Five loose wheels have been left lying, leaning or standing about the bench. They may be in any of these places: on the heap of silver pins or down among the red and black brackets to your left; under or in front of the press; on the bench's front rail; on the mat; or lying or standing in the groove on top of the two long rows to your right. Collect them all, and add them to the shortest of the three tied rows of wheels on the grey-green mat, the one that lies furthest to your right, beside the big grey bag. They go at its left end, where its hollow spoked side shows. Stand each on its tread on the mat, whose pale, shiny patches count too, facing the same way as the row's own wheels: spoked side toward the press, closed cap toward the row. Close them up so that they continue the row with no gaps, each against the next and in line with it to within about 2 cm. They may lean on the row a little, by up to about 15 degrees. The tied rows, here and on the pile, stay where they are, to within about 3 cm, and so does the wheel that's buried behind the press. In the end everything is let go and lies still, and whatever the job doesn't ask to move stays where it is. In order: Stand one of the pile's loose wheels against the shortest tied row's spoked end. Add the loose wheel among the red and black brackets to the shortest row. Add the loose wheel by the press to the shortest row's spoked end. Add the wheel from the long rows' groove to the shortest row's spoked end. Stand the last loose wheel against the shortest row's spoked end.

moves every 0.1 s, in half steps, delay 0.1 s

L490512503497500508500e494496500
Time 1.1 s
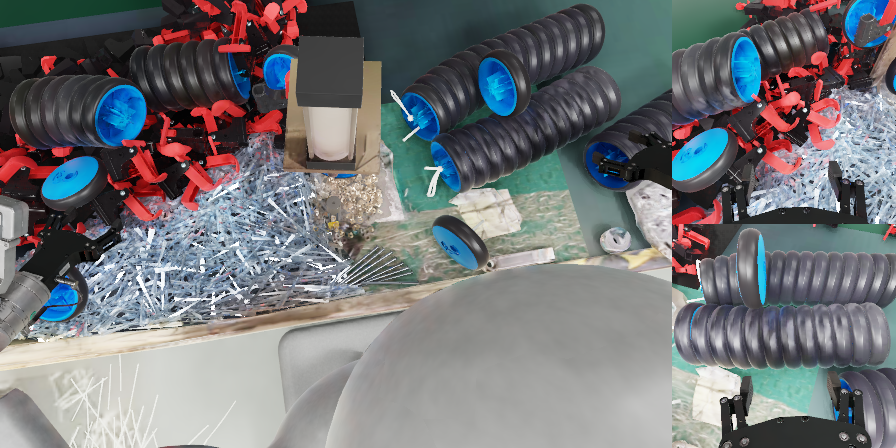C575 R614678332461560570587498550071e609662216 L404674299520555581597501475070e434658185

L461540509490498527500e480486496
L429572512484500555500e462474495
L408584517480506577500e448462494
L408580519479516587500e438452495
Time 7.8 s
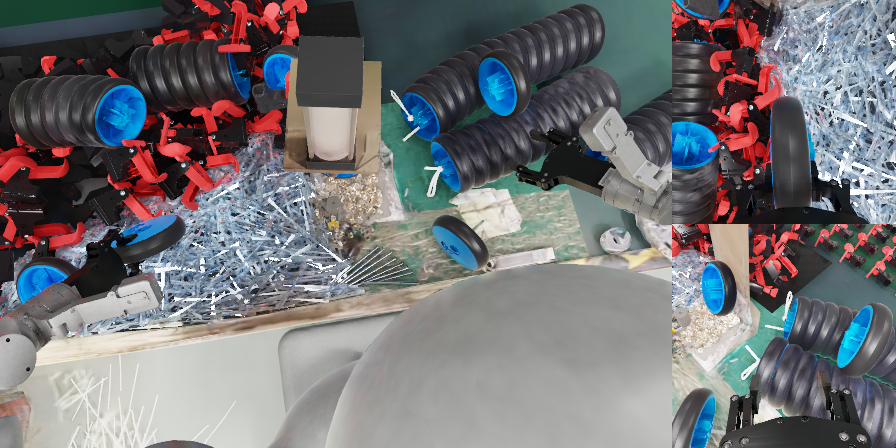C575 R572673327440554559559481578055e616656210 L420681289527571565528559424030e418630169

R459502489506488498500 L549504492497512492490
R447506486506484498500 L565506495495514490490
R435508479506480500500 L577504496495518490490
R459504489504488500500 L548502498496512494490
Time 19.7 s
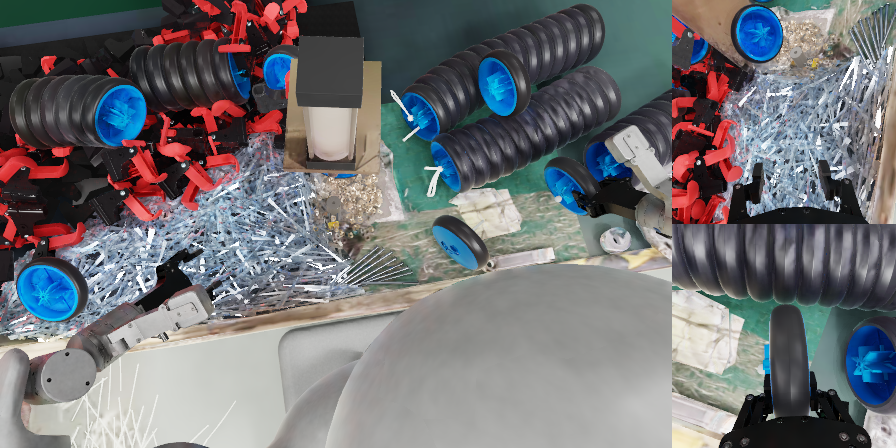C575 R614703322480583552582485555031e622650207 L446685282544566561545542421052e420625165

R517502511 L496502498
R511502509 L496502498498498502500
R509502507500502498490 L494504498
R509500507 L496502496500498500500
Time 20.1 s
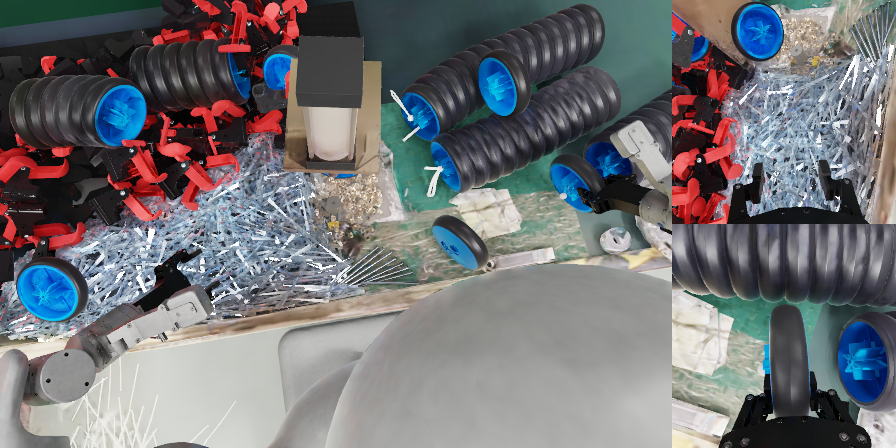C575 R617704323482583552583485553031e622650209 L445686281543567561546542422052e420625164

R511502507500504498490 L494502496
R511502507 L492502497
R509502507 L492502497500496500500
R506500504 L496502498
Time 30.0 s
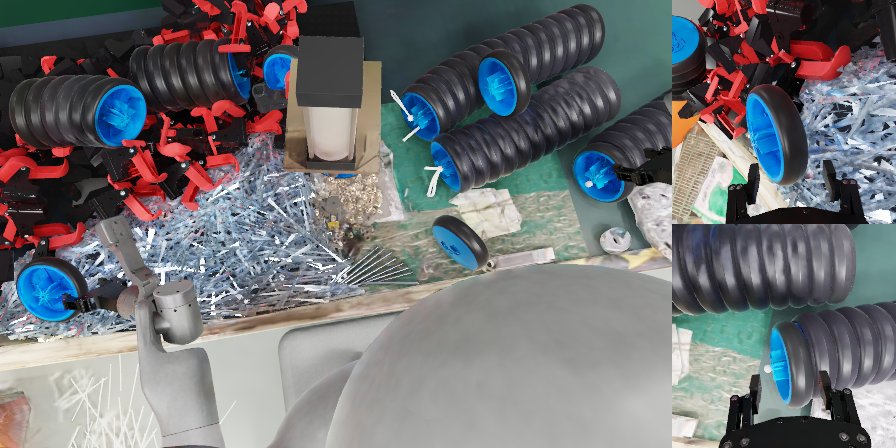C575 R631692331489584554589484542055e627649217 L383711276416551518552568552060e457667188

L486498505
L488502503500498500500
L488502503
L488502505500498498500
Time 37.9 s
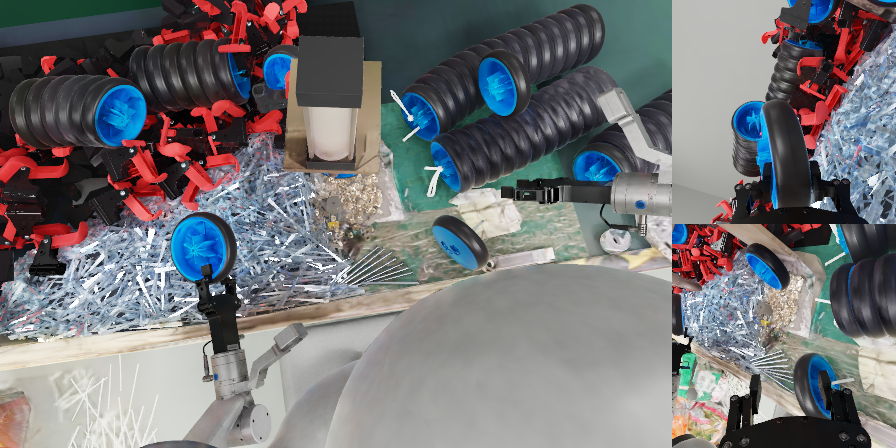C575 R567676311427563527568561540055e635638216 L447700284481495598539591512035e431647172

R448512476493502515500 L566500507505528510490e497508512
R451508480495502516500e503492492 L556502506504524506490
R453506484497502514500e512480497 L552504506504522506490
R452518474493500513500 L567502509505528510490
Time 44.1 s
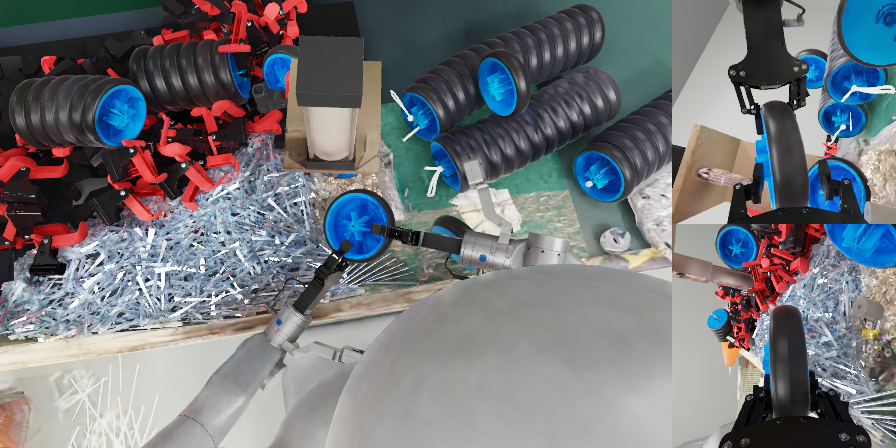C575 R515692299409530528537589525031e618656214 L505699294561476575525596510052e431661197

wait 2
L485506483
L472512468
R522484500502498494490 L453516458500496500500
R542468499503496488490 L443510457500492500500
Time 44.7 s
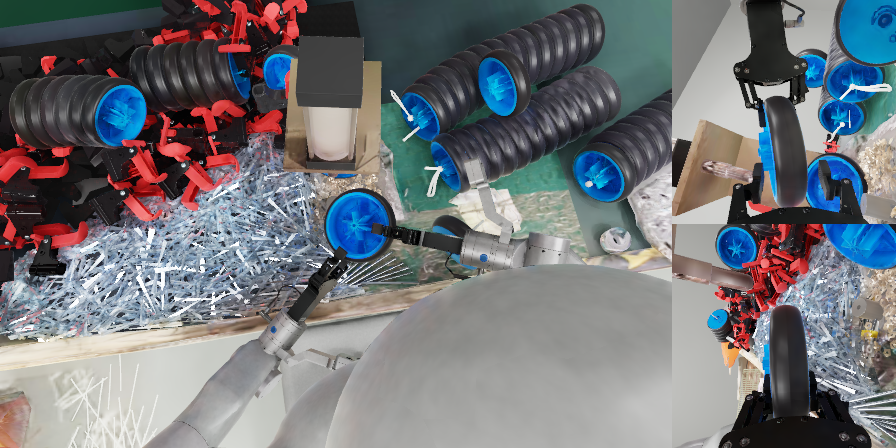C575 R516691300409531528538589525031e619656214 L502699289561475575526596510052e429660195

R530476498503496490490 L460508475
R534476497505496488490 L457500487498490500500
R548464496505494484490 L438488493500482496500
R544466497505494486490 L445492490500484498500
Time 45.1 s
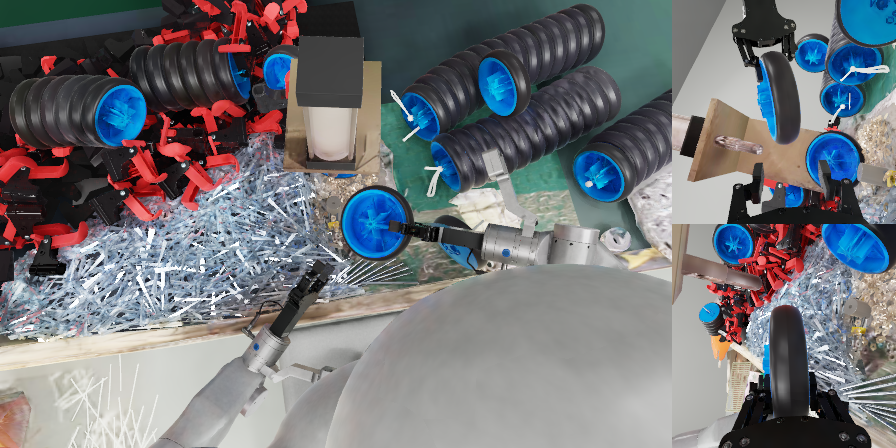C575 R523685299411537526544585528031e624651214 L492700285555475579526596512052e427656191

R544470495505494486490 L464492497500488500500
R555466494505494484490 L470488502500490498500
R561462495506494480490 L468488503500490498500
R541478495503496486490 L478492502500492500500
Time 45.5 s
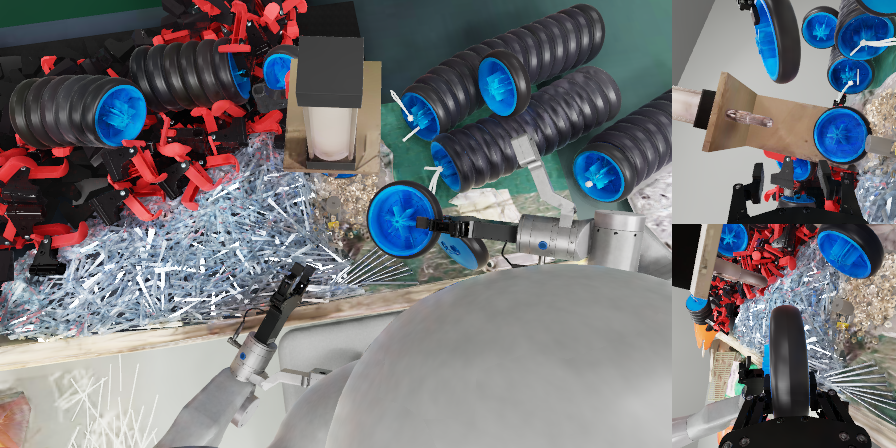C575 R534677299414545524551579533031e631643213 L484698284548475584526596514052e425654188

R542480495505494486490e536448505 L480492502500492500500e505494482
R557474492505492484490e542432503 L474490502500490500500e506494480
R567474491508490481490 L470490502500490498500
R543488491503494486490 L480492502500494498500
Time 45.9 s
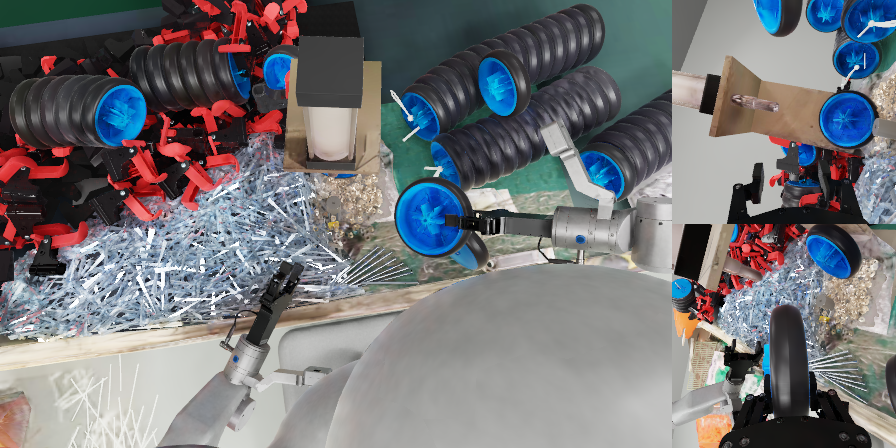C575 R544672298418553522557572539031e637633213 L479697284543475587525595515052e425652185

R545490493505496486490e521450494 L478492502500494500500
R559484491507492483490e521442488 L472490502500490500500
R571488488506490478490 L466488499500488500500
R547494492503494486490 L478490498500494500500
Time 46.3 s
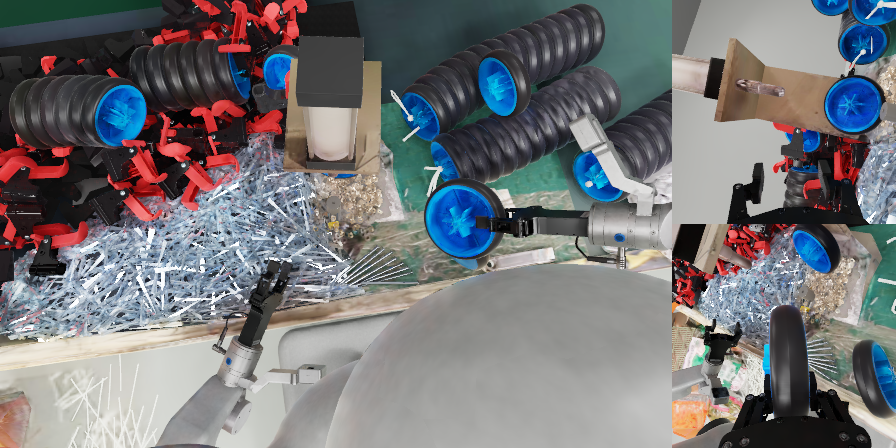C575 R555668296423561521563563546031e641624211 L474695285537475589525595517052e425651183

R550498500505496486490e509462489 L478492498500494500500e505492482
R566500501508496481490e509452487 L470488502500490500500e508492479
R574504500506494476490 L466488499500488500500
R572508506506496476490 L464488499500488500500
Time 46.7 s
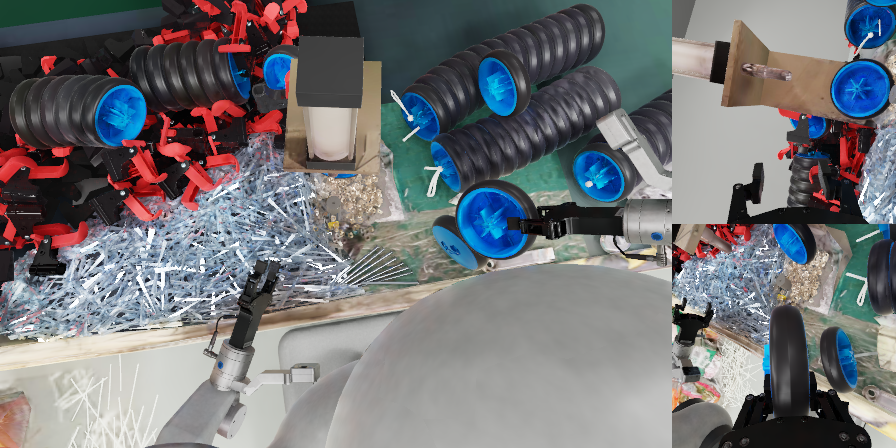C575 R569667296432570521568551552031e642617208 L468693284531475592524595518052e425648180

R573512518510500475490 L462486497500488500500
R559512517508500479490e504472496 L468488497500490500500
R554518522508502481490e506474504 L468488495500492502500
R558530529508502475490 L464486495500490502500
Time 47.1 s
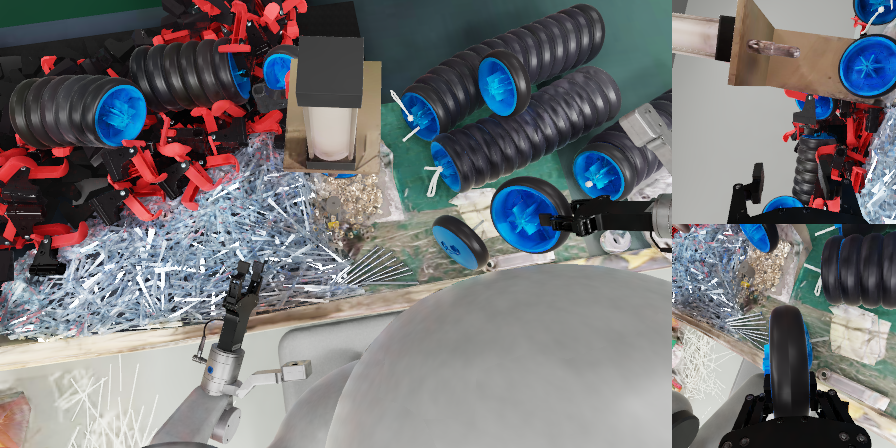C575 R580669299443578525575538555031e642613207 L462691284525475594523596519052e424646177

R552528530508504477490 L466486497502490502500e508490481
R546532532508504481490 L470488496502492502500e512492479
R545542534510504479490 L468488495500492500500
R545546534508504479490 L470488496500492500500
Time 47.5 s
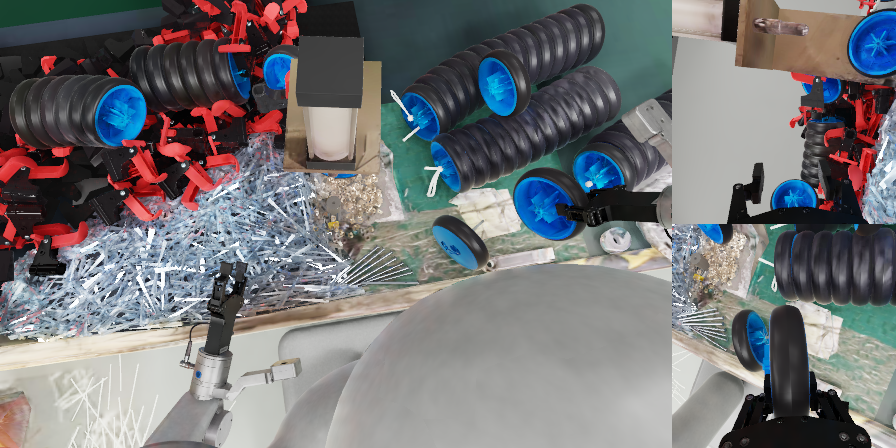C575 R590675306457585531581521555031e644610210 L456689283519475595520596521052e425644174

R542548529506504480490 L474490498500492502500
R542552529506502480490 L476490496500492502500
R540554527508502481490e504510522 L476490496500494500500
R525534518505502488490e501514512 L486494499e511498487
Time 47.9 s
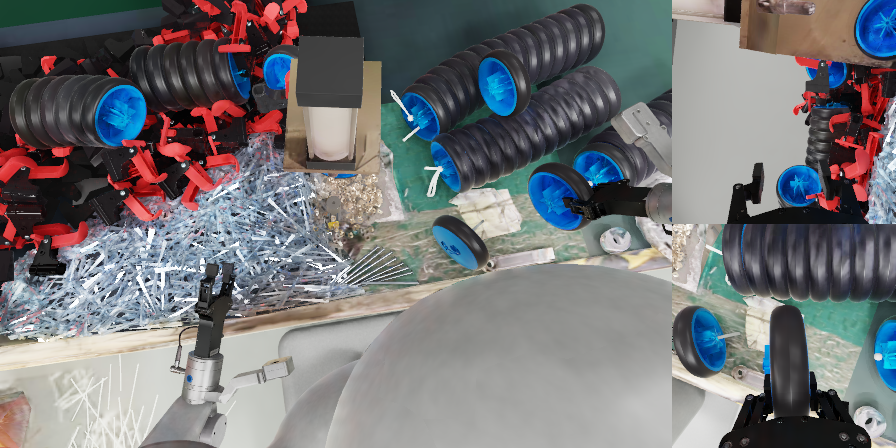C575 R601687312473589537584504553031e645610214 L450687282514476596518596521052e424642172

R523532520505502490490 L486492499500496502500e515498485
R532542525505502486490 L480492496500494500500
R531546518503502486490 L480492496502494500500
R519528514503500490490 L488494499
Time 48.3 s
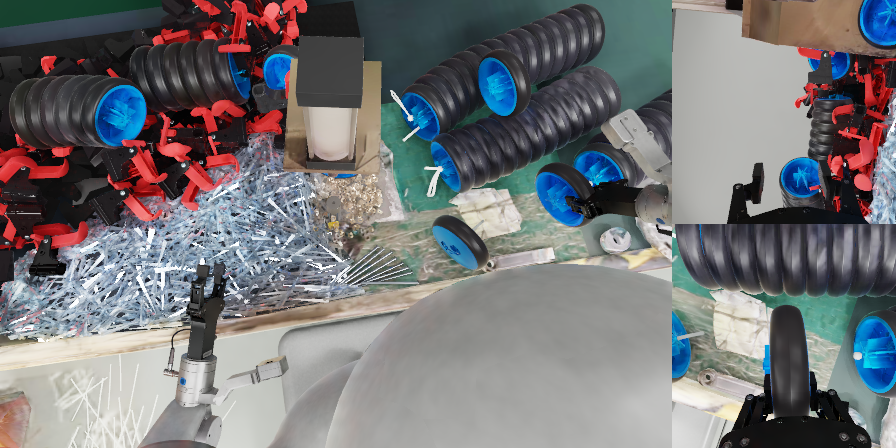C575 R605694315479590539585497552031e646611217 L447686282512476596517596522052e426641170

R515522511503500492490 L490496499
R517522513503500492490 L490496499
R515520511503500492490e501508510 L492496499500498500500e513500487
R513516511502500494490e500508506 L494496500e517502485
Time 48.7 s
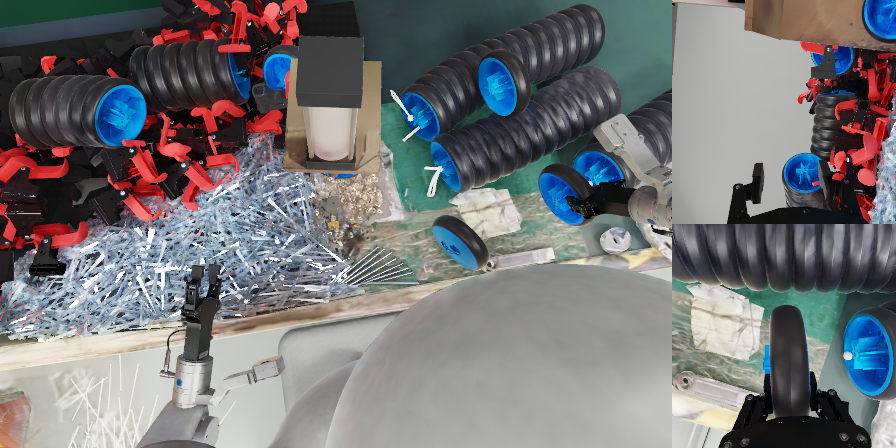C575 R608699317484590540585491552031e646610220 L446685282511475596517596523052e426640170

R511512511502502496490 L494496500
R509508509 L496496500
R506506506 L496498500500498502500
R508506507502500498490 L494498500
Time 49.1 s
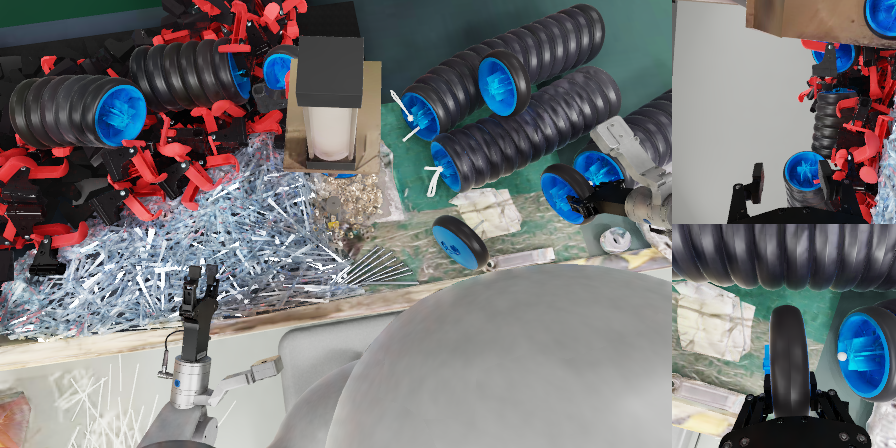C575 R610702318487590541585489551031e646611222 L445685281510476596516596523052e428640168

R508508507502500496490 L494496500
R508508507 L494496500500498500500e513502491
R508506507502500496490 L494496500e517502489
R506504504 L496496500
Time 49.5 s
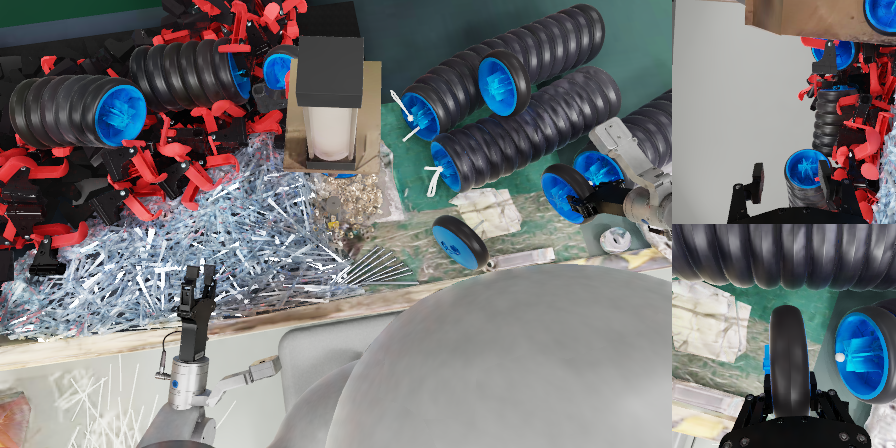C575 R611703319488590542585487551031e647611223 L444684281509476597516596522052e428640167

R502502504
R502500504
R502498504
R502498504
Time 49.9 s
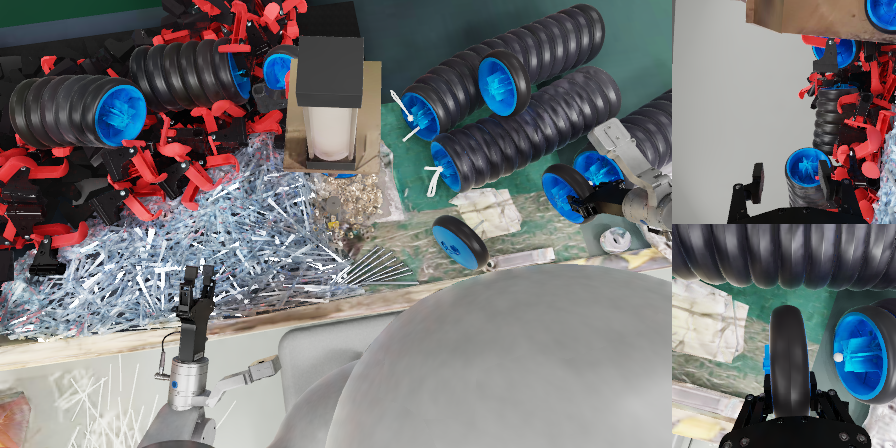C575 R611704319489590542585486551031e647611223 L444684281509476597516596523052e429640167

hold
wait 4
R513508509
R527514518502500500490
R538520525504500500490
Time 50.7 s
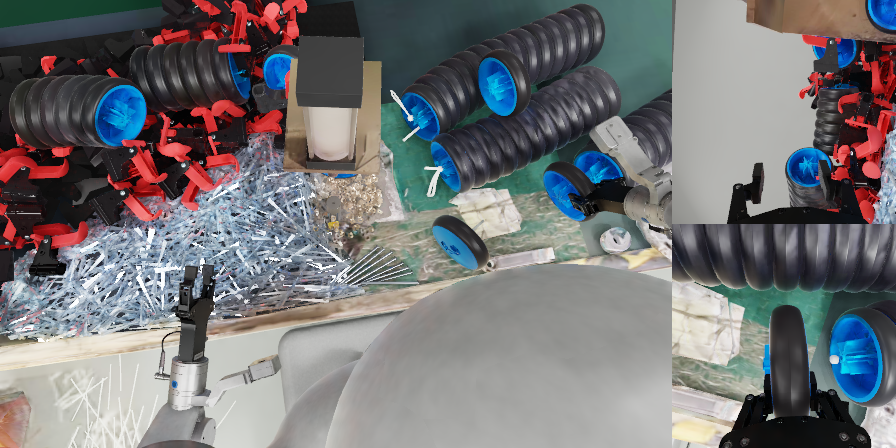C575 R613704321489590543585486551031e647610224 L444684281509476597516596523052e429640167

R544524528504498502490
R542522523
R536520521502500500490
R523516514
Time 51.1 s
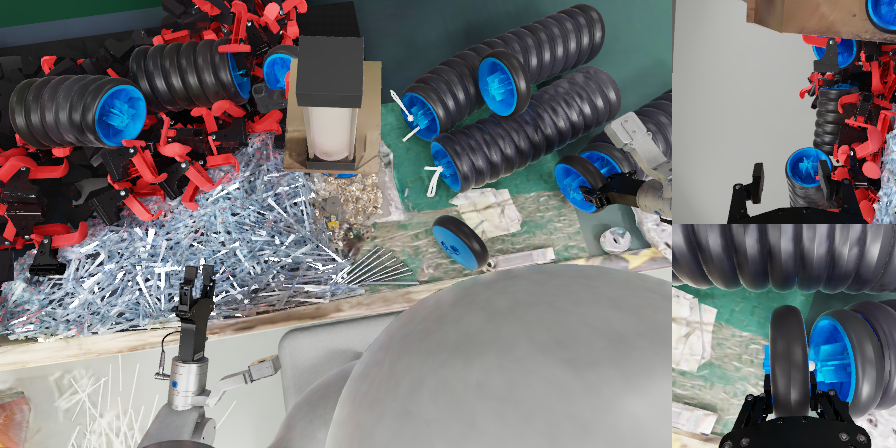C575 R622709327488588546584485551031e647609229 L444684281509476597516596523052e429640167

R515514507
R506510504
R500506502
R498504500500500500514
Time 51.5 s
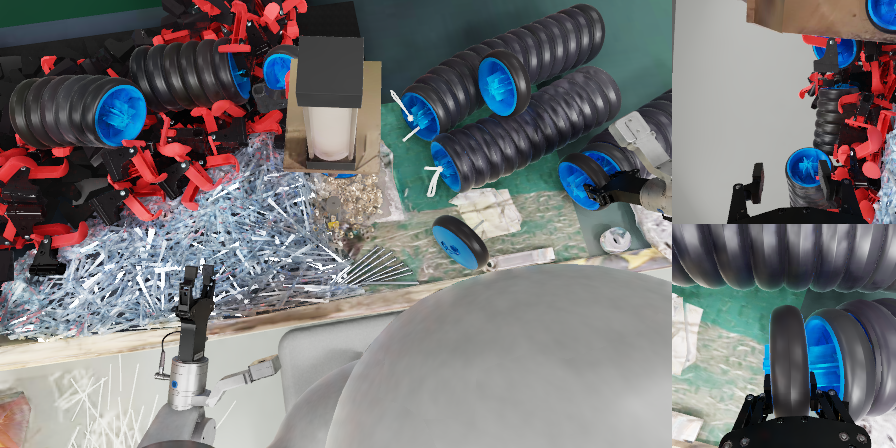C575 R624711328488588546584485551031e648608232 L444684281509476597516596523052e429640167

R500502500500500500509
R500500500500500500507
hold
hold
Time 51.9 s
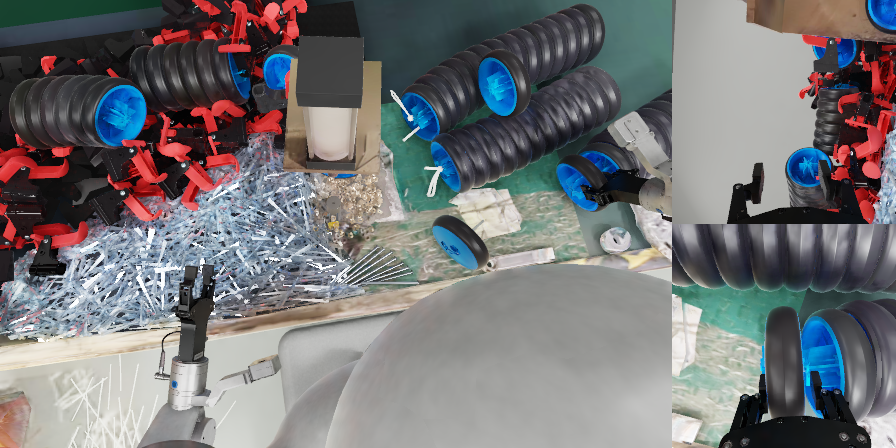C575 R624711328488588546584485551039e648608232 L444684281509476597516596523052e429640167

hold
R498496498502508494500
R498492496505514486500
R492486493507518483500
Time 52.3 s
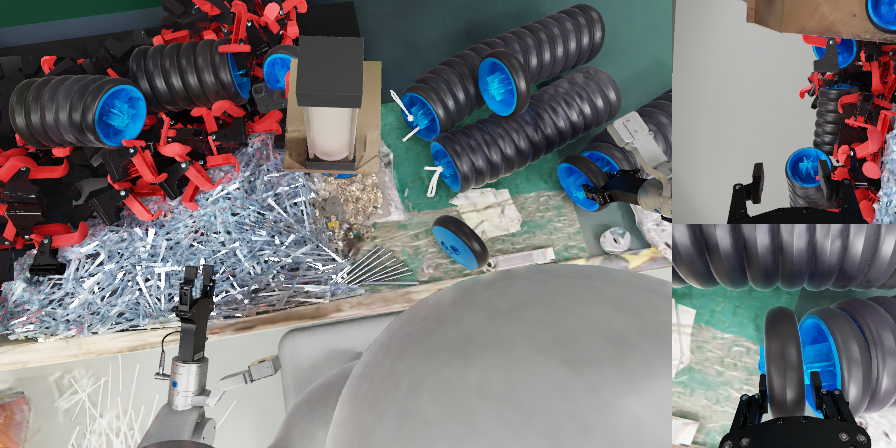C575 R625711328493588548586480548039e647608232 L444684281509476597516596523052e429640167

R493484491510522479500
R492480493514520477509
R492478497514518475509e496528496
R498482500512514479506e496526502
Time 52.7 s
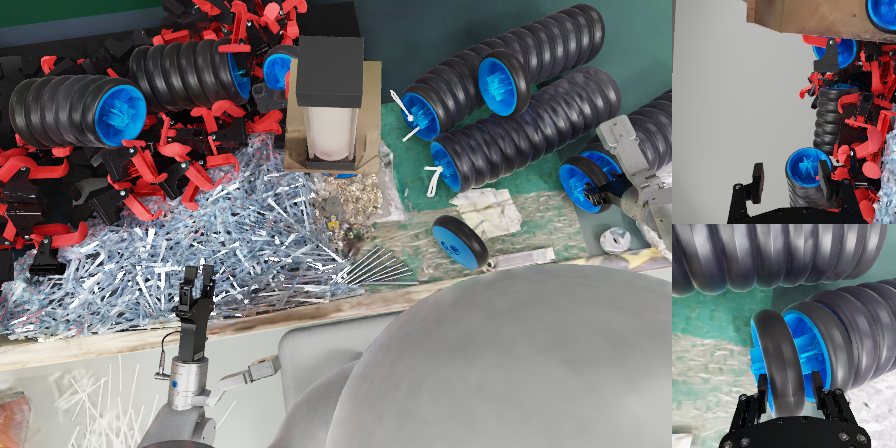C575 R626707326517583554587462532044e647611230 L444684281509476597516596523052e429640167

R499480510513508485500
R511488513509506491500
R515496511
R521498514
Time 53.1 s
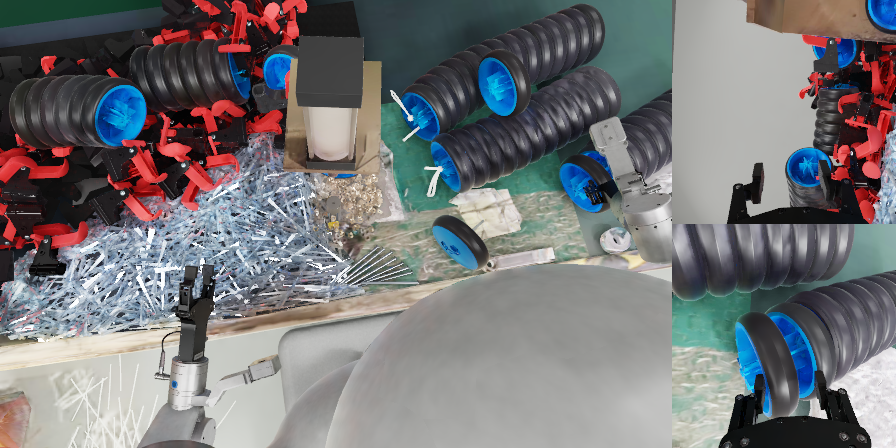C575 R627705328528577558584452524047e647614231 L444684281509476597516596523052e429640167

R523498514
R519500510
R513500507
R500500498
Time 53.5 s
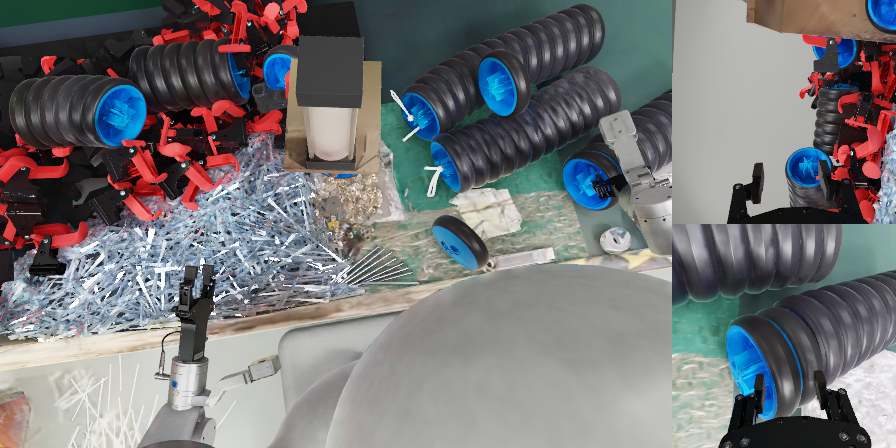C575 R630704330528577558584451523047e647613231 L444684281509476597516596523052e429640167

R489498493
R479486486496494506500
R473476482491492513500
R483470483486490521508
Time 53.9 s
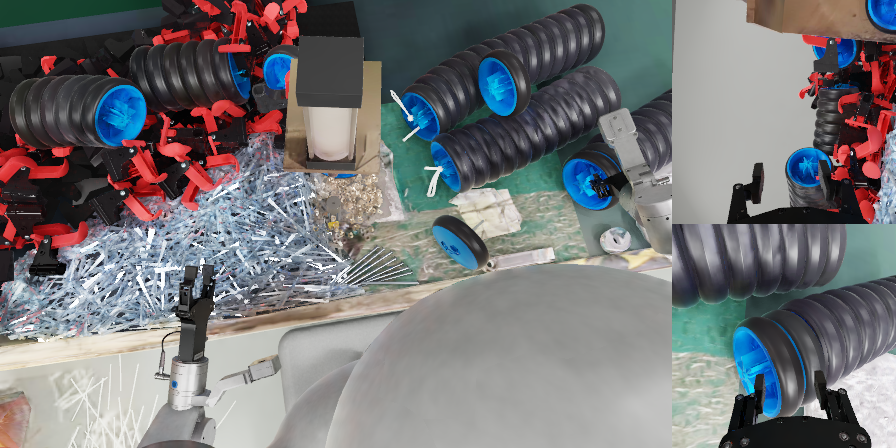C575 R627702329524578557585454526047e647613229 L444684281509476597516596523052e429640167

R489468485482486527508
R503466492484486527506
R508470495484488525500
R512480497487492517500
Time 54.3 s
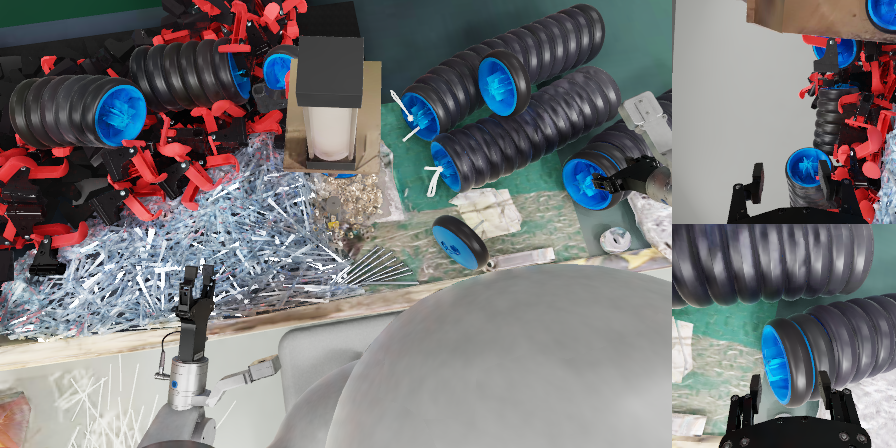C575 R624694328502587549588475541055e646611223 L444684281509476597516596523052e429640167

R510488499491496511500
R504496498496498506500
R504500500
hold
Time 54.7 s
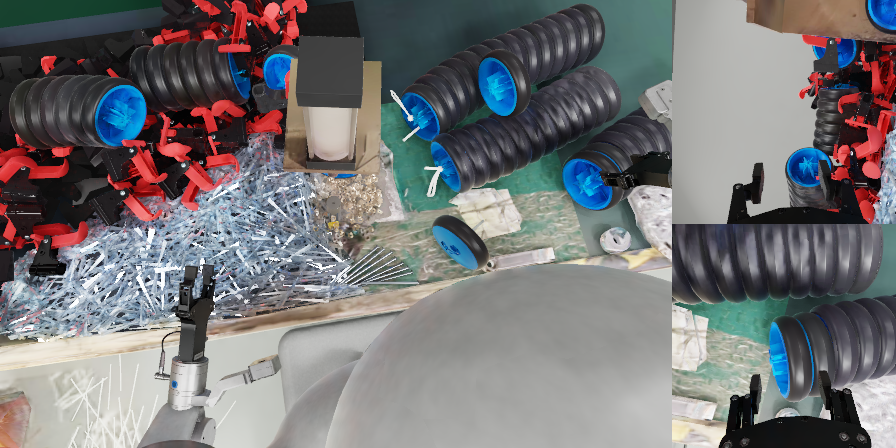C575 R625692328493589545588484544055e647610223 L444684281509476597516596523052e429640167

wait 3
R481500482500496504500
R462498467501494508500
R447496456503494512500
R444496451505492514500
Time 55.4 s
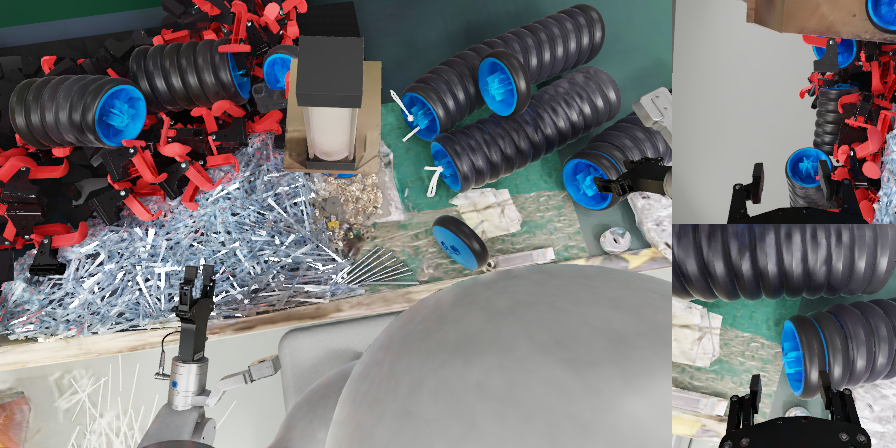C575 R620692324489589545587487547055e646610220 L444684281509476597516596523052e429640167

R462498467503494510500
R462500469501496510500
R446496468503492512500e485522461
R441498461503492512500e481524456
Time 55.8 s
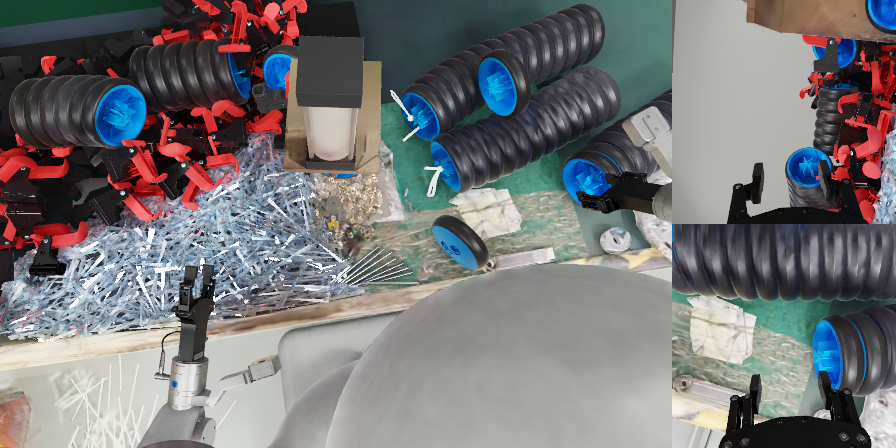C575 R609691316478586546585494552055e644612211 L444684281509476597516596523052e429640167

R438498471505494514500
R432500475505490516500
R432502475503490516500
R431506481503492514500e491518489
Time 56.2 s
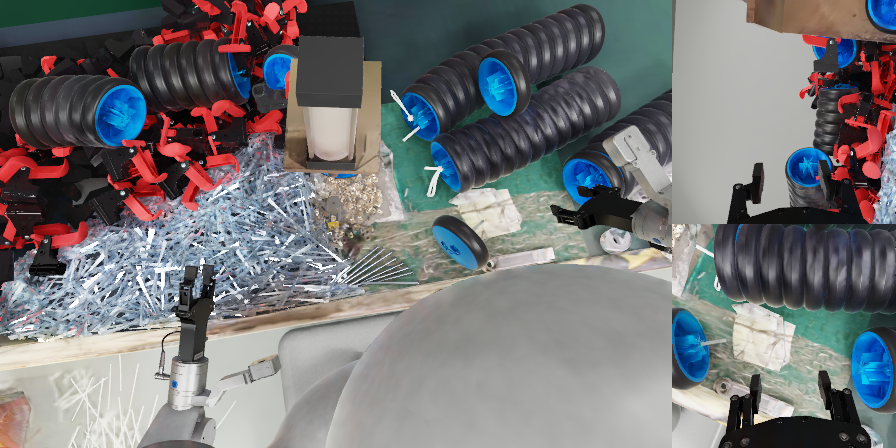C575 R597691311468582547582500557055e641615206 L444684281509476597516596523052e429640167

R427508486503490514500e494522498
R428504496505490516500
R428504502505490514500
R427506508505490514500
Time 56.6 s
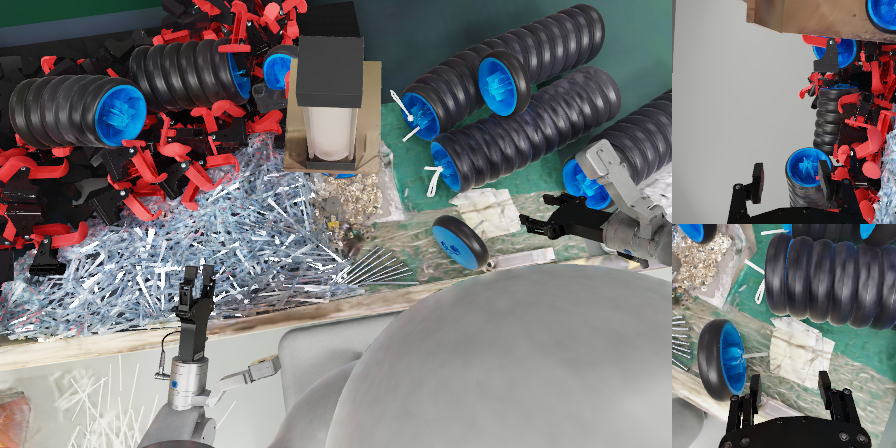C575 R581693308455577546578508563055e641619208 L444684281509476597516596523052e429640167

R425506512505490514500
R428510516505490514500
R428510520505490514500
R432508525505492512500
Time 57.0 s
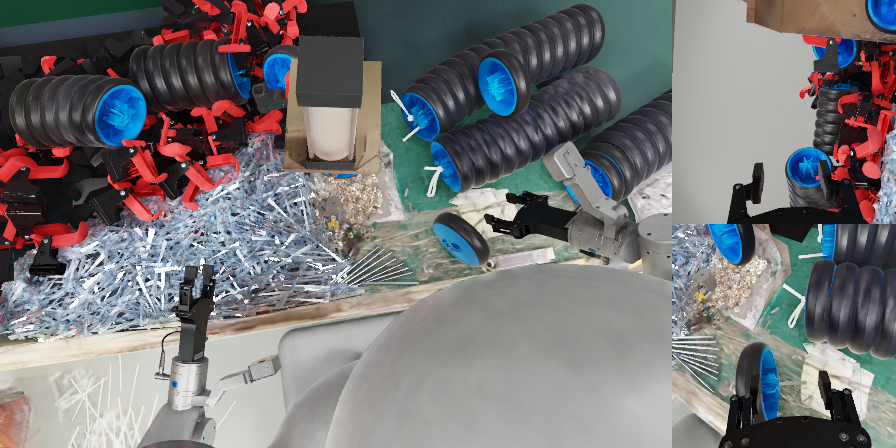C575 R566696310444570544572515568055e642622216 L444684281509476597516596523052e429640167

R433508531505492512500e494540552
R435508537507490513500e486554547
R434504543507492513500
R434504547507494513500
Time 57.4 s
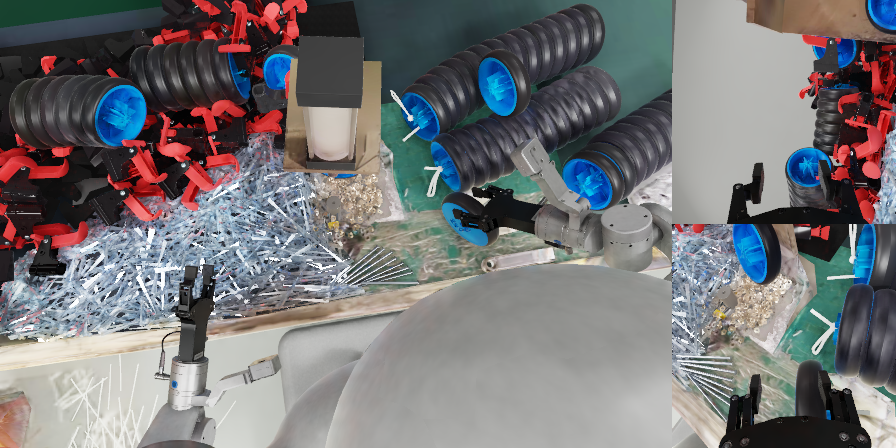C575 R555699314437565542567518572055e641629225 L444684281509476597516596523052e429640167

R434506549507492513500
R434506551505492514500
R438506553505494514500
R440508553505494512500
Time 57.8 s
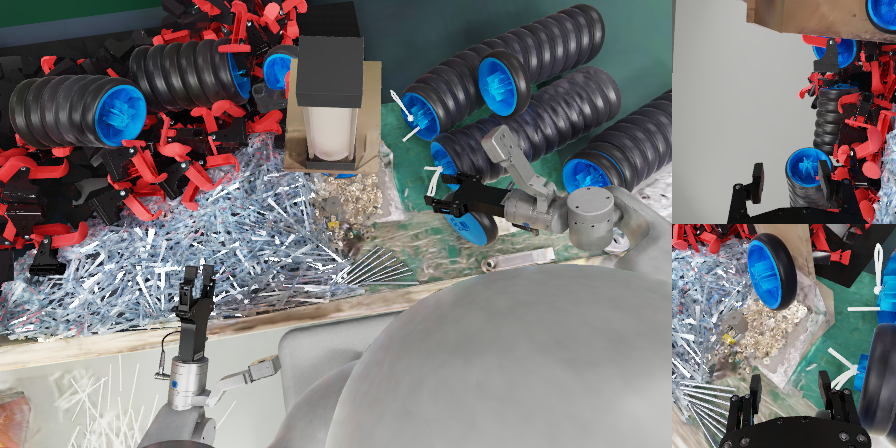C575 R541703323429558540560522577055e633643234 L444684281509476597516596523052e429640167

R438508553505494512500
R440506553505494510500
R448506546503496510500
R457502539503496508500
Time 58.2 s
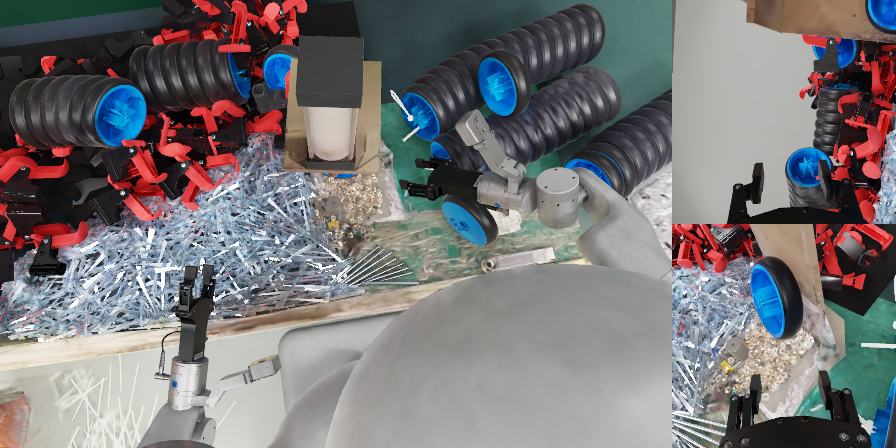C575 R531706333423552538556524579055e625652241 L444684281509476597516596523052e429640167

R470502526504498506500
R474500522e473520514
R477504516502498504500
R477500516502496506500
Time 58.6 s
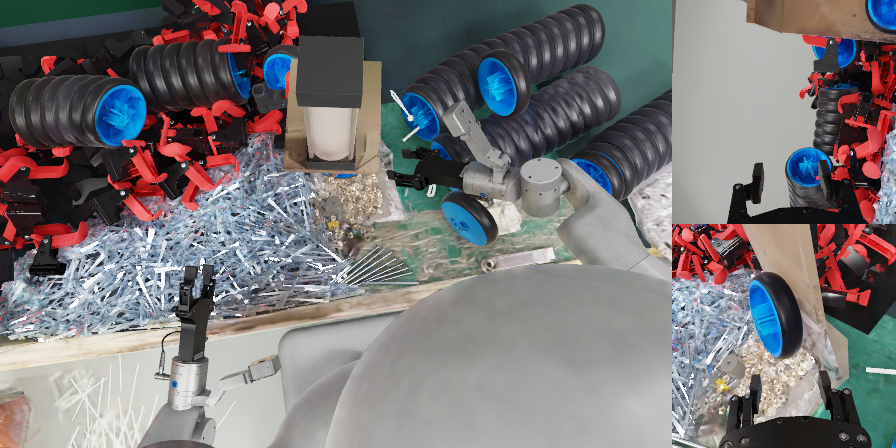C575 R526707336422549538554525580055e620656245 L444684281509476597516596523052e429640167

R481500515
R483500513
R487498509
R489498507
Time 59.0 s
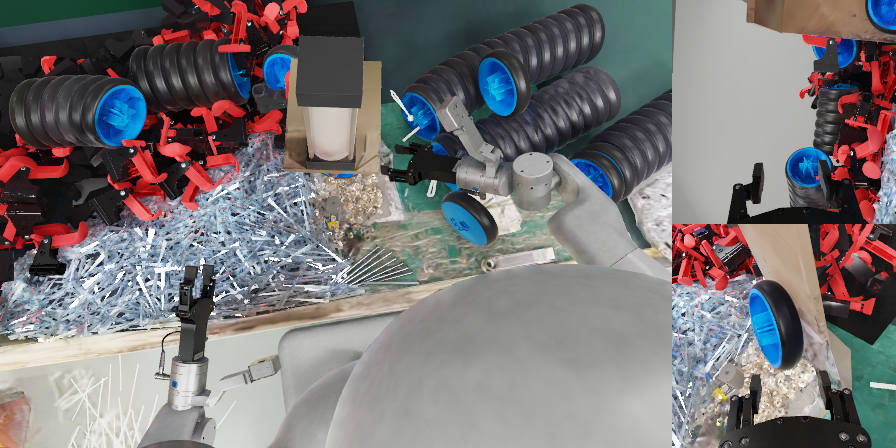C575 R524708339420548537553525581055e617657248 L444684281509476597516596523052e429640167

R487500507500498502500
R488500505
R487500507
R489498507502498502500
